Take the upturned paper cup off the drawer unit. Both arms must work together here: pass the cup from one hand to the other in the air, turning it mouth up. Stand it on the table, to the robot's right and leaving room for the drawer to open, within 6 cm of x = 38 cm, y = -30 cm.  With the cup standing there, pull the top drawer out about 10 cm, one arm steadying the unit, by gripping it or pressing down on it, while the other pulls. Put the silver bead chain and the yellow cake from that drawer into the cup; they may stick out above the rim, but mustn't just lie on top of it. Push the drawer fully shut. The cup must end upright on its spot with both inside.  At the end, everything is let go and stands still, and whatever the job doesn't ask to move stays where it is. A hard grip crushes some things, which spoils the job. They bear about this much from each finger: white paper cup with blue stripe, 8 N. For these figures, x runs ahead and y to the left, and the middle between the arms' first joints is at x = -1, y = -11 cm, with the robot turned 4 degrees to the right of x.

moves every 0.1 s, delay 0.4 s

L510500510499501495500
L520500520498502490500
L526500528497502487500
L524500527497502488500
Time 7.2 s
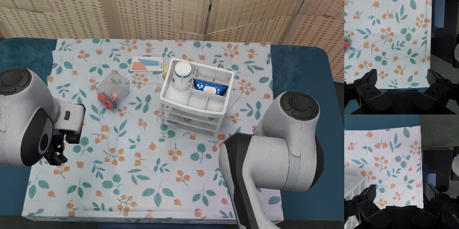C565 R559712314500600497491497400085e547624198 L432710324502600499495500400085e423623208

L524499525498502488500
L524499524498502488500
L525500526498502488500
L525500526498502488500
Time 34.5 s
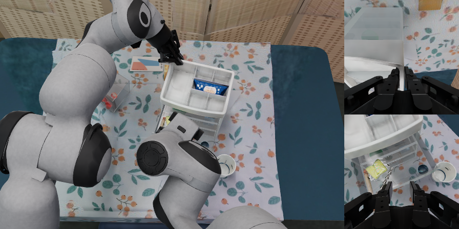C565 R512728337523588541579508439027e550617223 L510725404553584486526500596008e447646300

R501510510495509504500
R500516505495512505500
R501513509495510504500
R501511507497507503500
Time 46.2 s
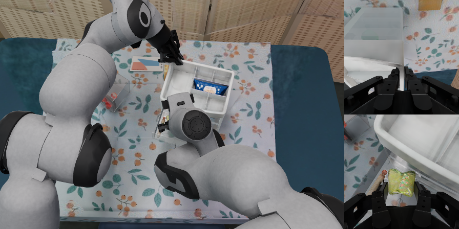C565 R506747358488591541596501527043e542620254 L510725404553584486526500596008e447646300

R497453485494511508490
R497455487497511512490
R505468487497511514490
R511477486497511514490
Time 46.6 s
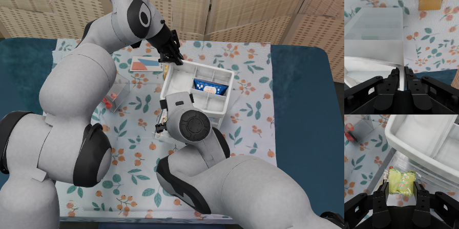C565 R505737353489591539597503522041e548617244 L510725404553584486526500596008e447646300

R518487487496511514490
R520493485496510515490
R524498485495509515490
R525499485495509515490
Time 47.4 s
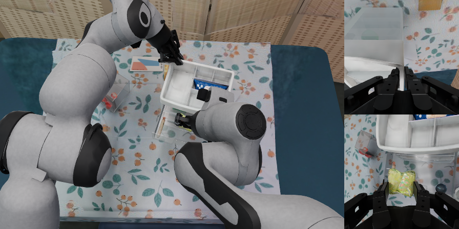C565 R515717343467588535591540486041e568619220 L510725404553584486526500596008e447646300

R524503487489508511490
R523504487488508510490
R519508490486508509490
R517511491486508508490
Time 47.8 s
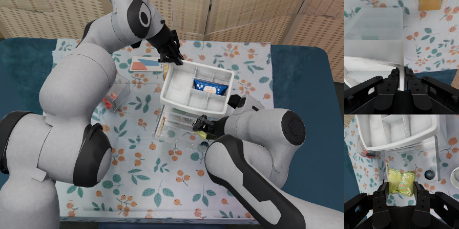C565 R526718337455584530578554468041e575623213 L510725404553584486526500596008e447646300

R514517493485508506490
R513518494485508505490
R509521496484508505490
R508523497484508504490
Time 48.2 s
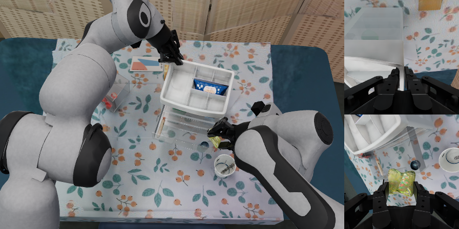C565 R535721333446582521565556448041e576623211 L510725404553584486526500596008e447646300

R506524498484508503490
R505523498484509502490
R505522498484509501490
R505522498484509501490
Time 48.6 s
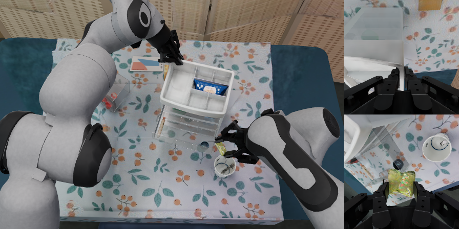C565 R541729330443582509553545428041e572620220 L510725404553584486526500596008e447646300

R501512500491505501490
R502510501493504500490
R501510499492506500490
R503514498490505500490
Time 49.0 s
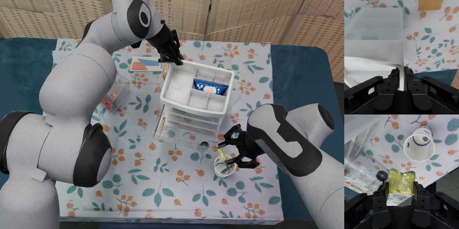C565 R544740328442582497541526413041e566618234 L510725404553584486526500596008e447646300

R501508501495503501490
R500504501496503501490
R500504499496503501490
R501507498495503500490
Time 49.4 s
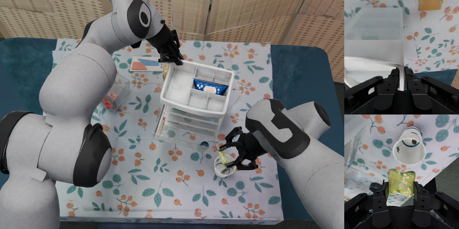C565 R545746328442581491534514407041e561618242 L510725404553584486526500596008e447646300

R500507501495503500490
R500505500495503500490
R500506500495503500490
R500504501497502500490
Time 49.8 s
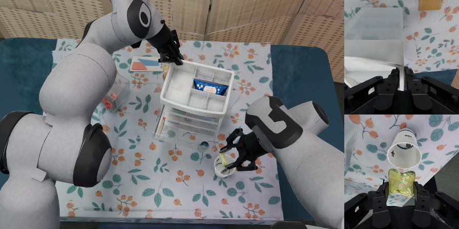C565 R546749327442581488529507405041e558618248 L510725404553584486526500596008e447646300

hold
R499498501
R498498500
R498498500
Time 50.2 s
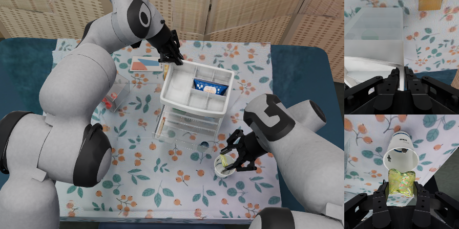C565 R547751327443581485525500403041e555619253 L510725404553584486526500596008e447646300

R498499500
R498499500
R498499500
R498499500
R498499500
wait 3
R500511500
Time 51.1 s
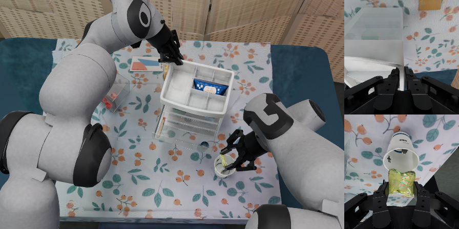C565 R546752327443580484525499403041e554619254 L510725404553584486526500596008e447646300

R501522500
R502527500
R501520502
R500506503
R502501501
R501500500500500500514
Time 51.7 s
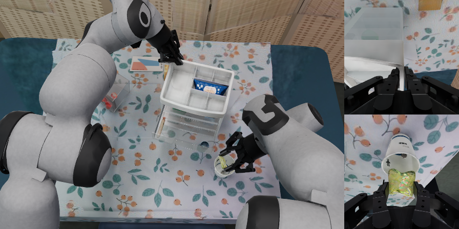C565 R546757327442580484525499403041e552621258 L510725404553584486526500596008e447646300

R500500500500500500511
R500500500500500500511
R501500500500500500506
R501483500502497498500
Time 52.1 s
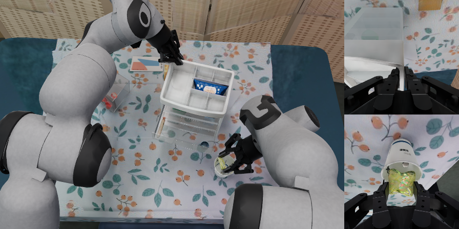C565 R546760327442580485525499403041e549622262 L510725404553584486526500596008e447646300

R501465500504494496500
R499458498507491493500
R499466494508488491500
R493486490508486489463
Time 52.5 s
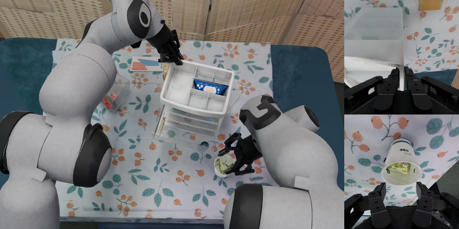C565 R546760327443580484526500403052e550622260 L510725404553584486526500596008e447646300

R486493490508486489463
R484500487509487490466
R485500486509487490475
R485500486509487490484
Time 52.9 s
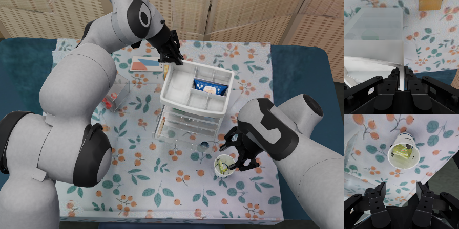C565 R546745327453587485541507409051e561618242 L510725404553584486526500596008e447646300

R484500486509487489492
R484501488510487490500
R485501488510487490500
R488502493509487490500
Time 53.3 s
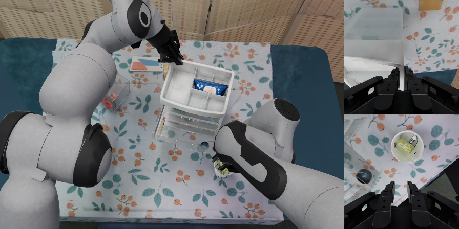C565 R538744322468594489560511421019e566618230 L510725404553584486526500596008e447646300

R489503498509487490500
R491505506509487490500
R493507509510487490500
R495510515510487489500
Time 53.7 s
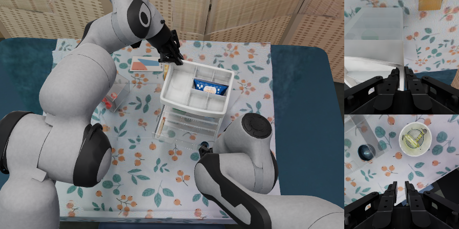C565 R531744317483599498577512437015e567619222 L510725404553584486526500596008e447646300

R497511519509487490500
R497511522509487490500
R497510523509487490500
R501506523506493494500
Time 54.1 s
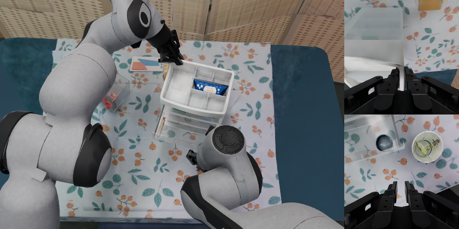C565 R527746319496599510589508456015e563618223 L510725404553584486526500596008e447646300

R507502524502499498500
R511499530502500499500
R510501531503500499500
R509503532504500499500
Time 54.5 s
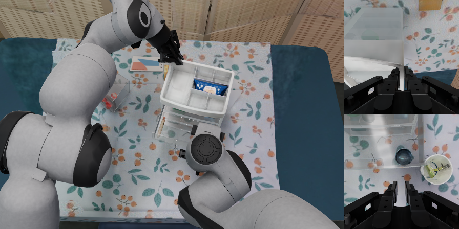C565 R525750327506597522596500474015e556617231 L510725404553584486526500596008e447646300

R510502534505500498500
R506501521503500498500
R505501518502500499500
R505501517502500499500
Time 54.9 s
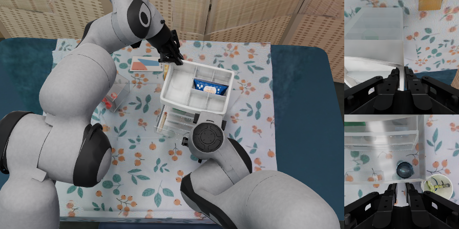C565 R528750338507596526597500474015e552617239 L510725404553584486526500596008e447646300

R507501522503500499500
R505502514
R503501509
R503500509
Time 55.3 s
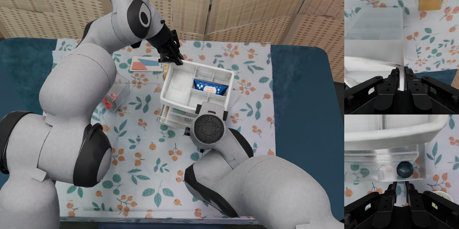C565 R530750347508595530597500474015e550618246 L510725404553584486526500596008e447646300

R504500512
R504501511
R503501507
R502501506
